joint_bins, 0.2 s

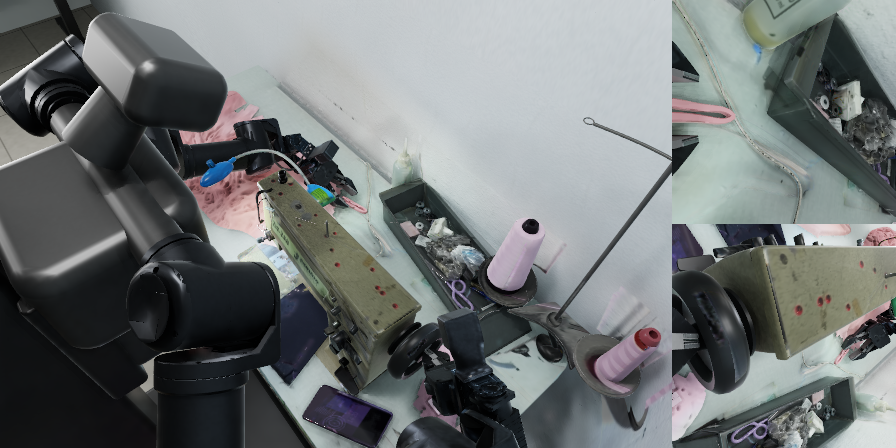R joints 43 -42 -37 -126 -10 19 77, 274 -355 240, 25 65 -71, 94 -35 1, 0. L joints -18 18 -19 -58 -15 -4 -51, 511 146 25, 38 -68 -63, -92 -37 -16, 40. Camera -43 -500 1012, 38 48 -79, 78 -62 0

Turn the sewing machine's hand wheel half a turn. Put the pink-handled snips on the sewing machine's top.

128 128 128 128 128 128 128 0 124 126 127 137 128 123 129 0
